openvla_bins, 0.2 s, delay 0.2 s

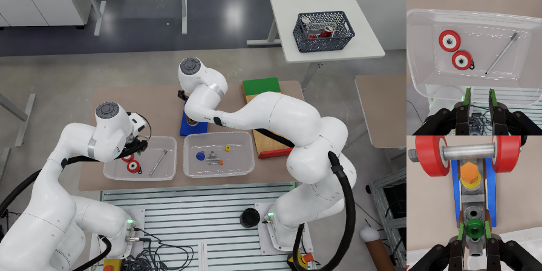R -42 -156 1138, 0 21 98, 99 11 -3, 29. L -289 72 1050, -1 43 90, 100 -4 3, 30. Camera 1179, 1 -43 -90

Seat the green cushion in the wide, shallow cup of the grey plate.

128 128 128 128 128 128 0 128 128 128 128 128 128 87
